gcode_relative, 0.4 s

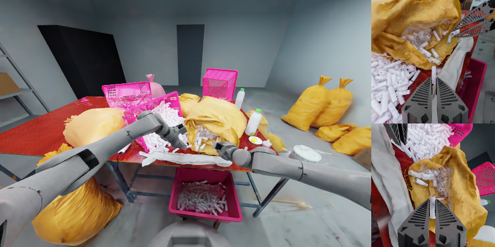R 610 -199 98, 82 9 -57, 55 -42 72, 17. L 611 27 89, 35 -42 -83, -88 -45 -15, 13. Base. Camera 46 24 659, 83 0 -55, 0 -100 0

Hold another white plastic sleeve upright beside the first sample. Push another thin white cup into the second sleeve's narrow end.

T1 G91 G1 X-26.3 Y-37.1 Z8.3 A-4.6 B-17.8 C3.3 S4.1
T2 G91 G1 X-38.8 Y-89.5 Z14.6 A1.6 B-3.1 C-9.2 S5.3
